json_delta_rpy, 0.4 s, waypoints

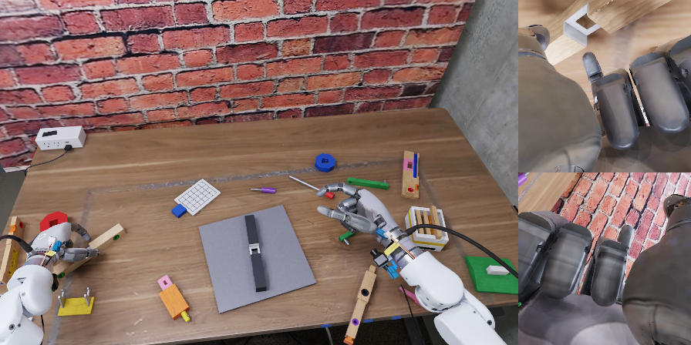R 478 -140 224, 24 97 -8, -93 26 25, 38, tips -60 -142 231, -57 -188 232, -26 -147 132, -5 -150 127, 11 -158 120. L 563 432 34, 15 -21 -97, 81 59 0, 38, tips -75 144 218, -74 192 218, -34 149 119, -14 153 120, 4 157 115. Camera 41 66 873, 64 -10 -76, -15 -99 0

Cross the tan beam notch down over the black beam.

{"right": {"position": {"x": 0.0, "y": 0.0, "z": -0.1}, "rotation": {"roll": -0.1, "pitch": 0.1, "yaw": 0.0}, "grip": 0.43, "thumb": {"thumb_x": 0.1, "thumb_y": -0.3, "thumb_z": -0.1}, "index": {"index_x": 0.3, "index_y": 0.7, "index_z": -0.1}}, "left": {"position": {"x": 6.1, "y": -1.3, "z": -16.1}, "rotation": {"roll": 0.1, "pitch": 0.0, "yaw": -0.3}, "grip": 0.43, "thumb": {"thumb_x": 0.1, "thumb_y": 0.3, "thumb_z": 0.0}, "index": {"index_x": 0.2, "index_y": -0.4, "index_z": -0.1}}}
